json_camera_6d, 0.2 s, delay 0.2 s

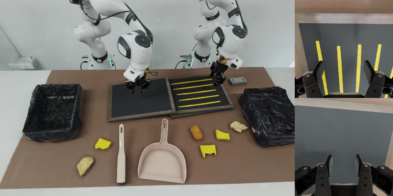R -60 -37 982, -12 60 79, -98 5 -18, 44. L 421 -110 1087, -5 60 80, 13 80 -59, 76. Camera 889, 0 -60 -80
{"right": {"position": [-0.060, -0.037, 0.982], "rotation": [0.146, 0.796, -0.587, -0.982, 0.048, -0.180], "gripper": 0.044}, "left": {"position": [0.421, -0.110, 1.087], "rotation": [0.990, -0.076, 0.121, 0.133, 0.797, -0.589], "gripper": 0.076}}

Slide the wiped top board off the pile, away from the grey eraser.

{"right": {"position": [-0.005, -0.043, 0.993], "rotation": [0.112, 0.797, -0.594, -0.986, 0.016, -0.164], "gripper": 0.044}, "left": {"position": [0.480, -0.134, 1.105], "rotation": [0.992, -0.067, 0.102, 0.116, 0.794, -0.596], "gripper": 0.075}}
